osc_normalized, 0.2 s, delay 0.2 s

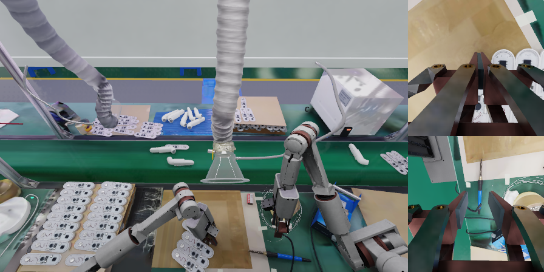R 345 -221 185, -20 -7 -98, 97 -12 -19, 32. L 356 -30 18, -14 -32 -94, -86 52 -5, 0. Base. Camera 112 1 812, 72 1 -70, 1 -100 0

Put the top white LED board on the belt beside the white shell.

[0.000, 0.000, 0.000, 0.000, 0.000, 0.000, 0.15, 0.036, 0.065, 0.000, 0.000, 0.000, 0.000, 1.00, 0.000, 0.000, 0.000]
